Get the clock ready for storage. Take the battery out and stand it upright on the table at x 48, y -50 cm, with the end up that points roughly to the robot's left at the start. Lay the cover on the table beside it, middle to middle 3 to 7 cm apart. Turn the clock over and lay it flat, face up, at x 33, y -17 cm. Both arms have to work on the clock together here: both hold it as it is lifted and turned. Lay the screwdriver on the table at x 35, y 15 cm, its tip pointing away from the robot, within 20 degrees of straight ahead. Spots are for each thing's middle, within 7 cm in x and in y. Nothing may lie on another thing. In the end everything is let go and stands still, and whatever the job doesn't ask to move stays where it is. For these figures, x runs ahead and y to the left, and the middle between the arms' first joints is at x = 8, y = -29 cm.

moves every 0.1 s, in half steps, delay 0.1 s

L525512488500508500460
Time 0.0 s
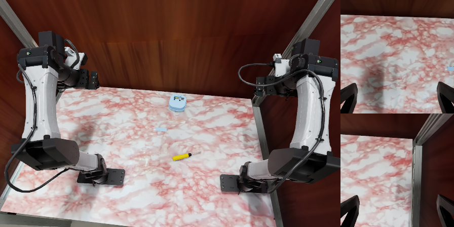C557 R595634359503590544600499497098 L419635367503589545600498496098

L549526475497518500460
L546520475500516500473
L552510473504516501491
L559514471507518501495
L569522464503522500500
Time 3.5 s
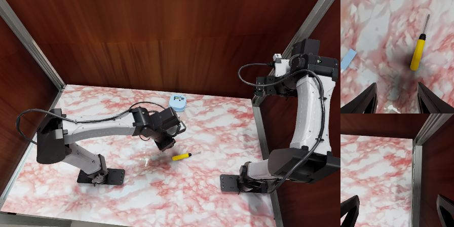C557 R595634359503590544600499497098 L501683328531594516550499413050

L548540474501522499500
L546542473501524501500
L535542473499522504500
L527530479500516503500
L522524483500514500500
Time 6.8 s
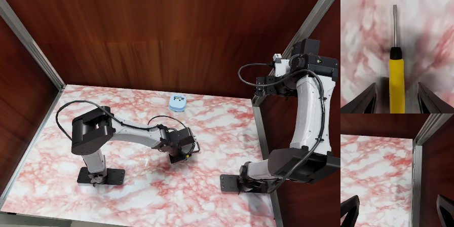C557 R595634359503590544600499497098 L515706321533594508524500403050

L497518500
L496516501
L497514500
L497512500
L497508500
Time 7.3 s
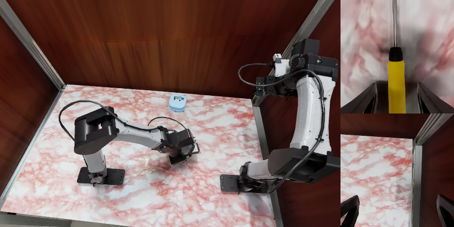C557 R595634359503590544600499497098 L515709321533594508524500403050

L496506501
L499502501
hold
L497502500499498501460
L499500501499498501460
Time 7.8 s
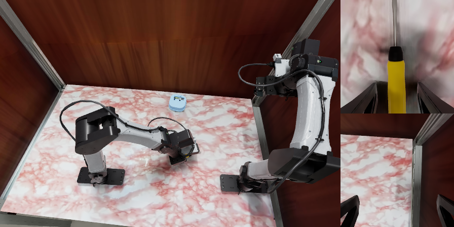C557 R595634359503590544600499497098 L515709321532594508524500403039

L499500501499498501481
L499500501500500500491
L499500501500500500491
L499500501499500501492
hold
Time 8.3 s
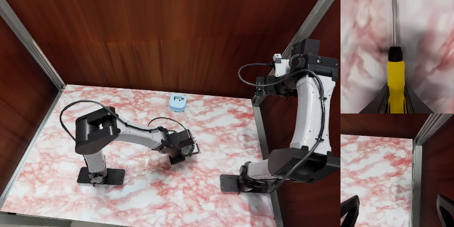C557 R595634359503590544600499497098 L515710321533594508524500403019

hold
hold
hold
R472512500497490500460 L489476503
R446526501496480499460 L480450506
R452522501496482499464 L486450506
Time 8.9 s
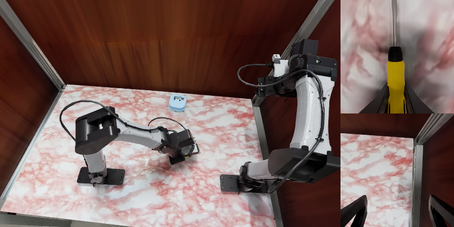C557 R593636359501590543600499499069 L513709320530595507524500403019

R448518499499482496483 L482438521504492490490
R439516499501478496492 L469430531507486487490
R425524497499474496500 L449424537507480487490
R449514495500482497500 L461442529506484489490
R450514496500482497500 L451458527506480491490
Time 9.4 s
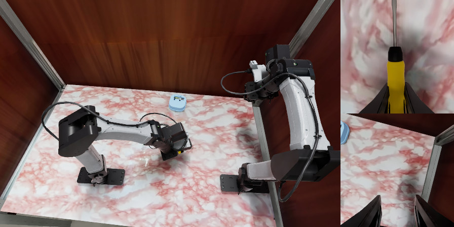C557 R580643359495593537599499517043 L505701323528596507529499404019

R445516499501480496500 L438466529506474494490
R429524498499474496500 L421462535506468494490
R446518498500480497500 L445462533507472493490
R448520499499482496500 L442468533507470493490
R442526502499480496500 L432474535507470496490
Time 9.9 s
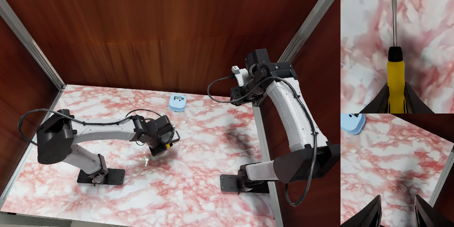C557 R568648359491594534595498532043 L493696326528596510542498409019

R431534502496474496500 L416476538507466496490
R448530502496480496500 L438476535508472494490
R446530501496480496500 L437480533508472497490
R441530501497478494500 L430484535507470499490
R429536501494474494500 L416484538507468499490
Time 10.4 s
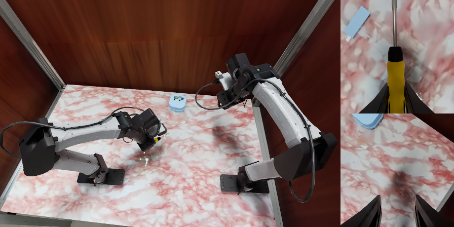C557 R555653359487595529588497547043 L479693331525596515557497418019

R448530502494480494500 L437484530508474497490
R448530502497480494500 L437486528510478498490
R441530503499476496500 L428490530510476498490
R429536501497472494500 L414490533508472500490
R448532499497476494500 L435490526507480499490
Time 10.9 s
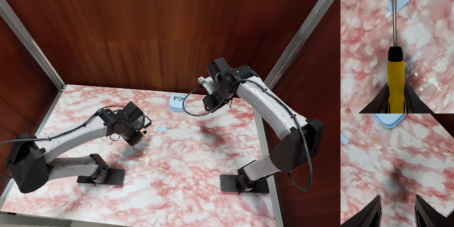C557 R542660359486596524580497560043 L463691337521596521574498432019

R445530499497476494500 L438494523507484499490
R441530501497472494500 L432496523507482499490
R428536502497468494500 L420498525507478499490
R441522506500474497500 L441496520507486499490
R436514508503472500500 L441498518506486500490
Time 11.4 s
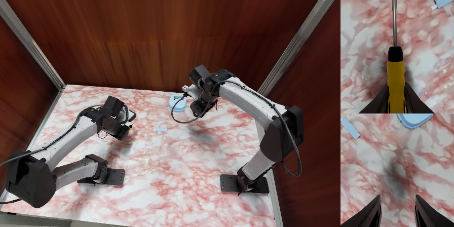C557 R531670357487598515570498572043 L448691343517595525585499448019

R429510512504470501500 L434500522506484500490
R417518514503466500500 L421502523506478500490
R434512511503472500500 L441502518506486500490
R431514511504472501500 L442506519504488501490
R425512511503470503500 L435510523506484500490
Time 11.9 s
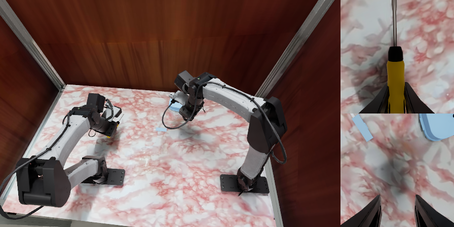C557 R521677357489599510557498582043 L434691347513595528593499462019

R414520511501466501500 L423510531506478500490
R431516508501472501500 L441506523506486500490
R432518506503470503500 L442508525507486501490
R425518508501468504500 L434506533509482503490
R414526508500464503500 L421508535509476503490
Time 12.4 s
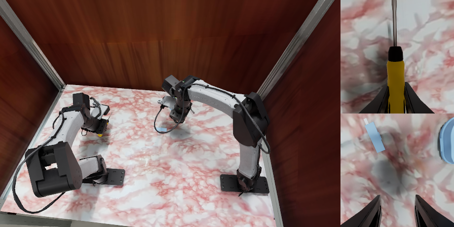C557 R510684358491599506543498590043 L420695351509595529597498478019

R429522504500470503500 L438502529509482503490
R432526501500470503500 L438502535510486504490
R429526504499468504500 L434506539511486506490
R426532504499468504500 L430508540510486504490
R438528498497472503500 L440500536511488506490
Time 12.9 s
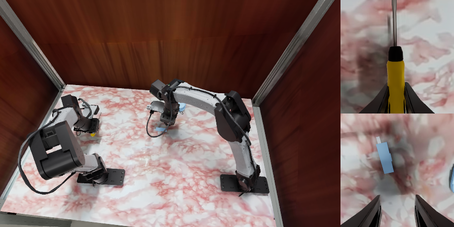C557 R499692359493600503528499596043 L408701354505596528600497492018

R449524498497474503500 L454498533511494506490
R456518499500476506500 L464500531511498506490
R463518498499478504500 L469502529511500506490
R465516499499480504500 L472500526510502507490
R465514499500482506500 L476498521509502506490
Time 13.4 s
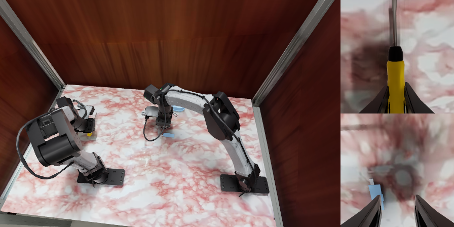C557 R494700359496600501516500599043 L402706357504595530600497496019

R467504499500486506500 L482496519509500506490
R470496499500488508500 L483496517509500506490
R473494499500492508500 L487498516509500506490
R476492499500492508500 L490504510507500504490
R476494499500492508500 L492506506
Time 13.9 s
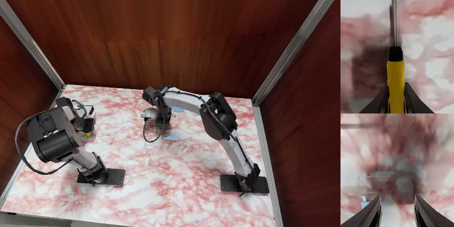C557 R492702359496600500512501599043 L400707359503595531600498495018

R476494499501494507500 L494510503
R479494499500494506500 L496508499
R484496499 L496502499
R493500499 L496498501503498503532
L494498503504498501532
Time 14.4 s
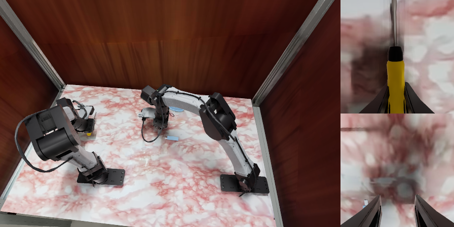C557 R489701359493600500509501600043 L400709359503595532600498495024

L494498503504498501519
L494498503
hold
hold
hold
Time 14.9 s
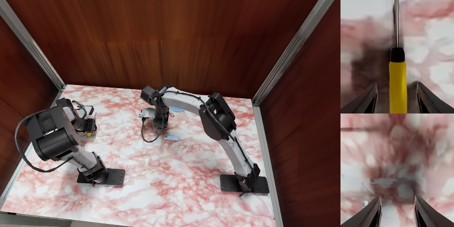C557 R489701358493600500509501600043 L399709359503594533600499496049

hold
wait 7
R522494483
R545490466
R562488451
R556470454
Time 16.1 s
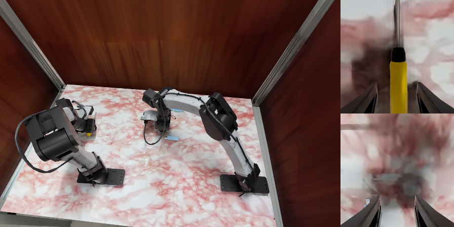C557 R494704355495600498509503600043 L399709360502594533600499496049

R542462466507500507500
R536470471506500506500
R534482474
R529488478
R527488481
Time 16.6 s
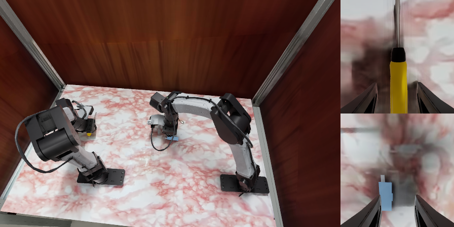C557 R501702349494600498509502600043 L399709360502594534600499496049

R522484483
R521484484504500504500
R520484486504500504500
R521486484
R518486487
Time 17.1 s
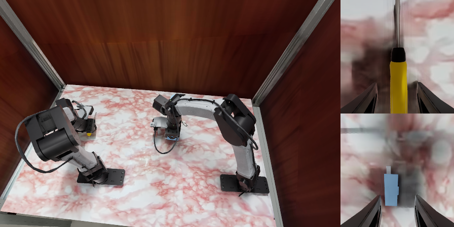C557 R504703346495600498509502600043 L399709360502594534600499496049

R514484491
R508484494504500504500
R508484494504500504500
R508484494
R508484494
R506484497
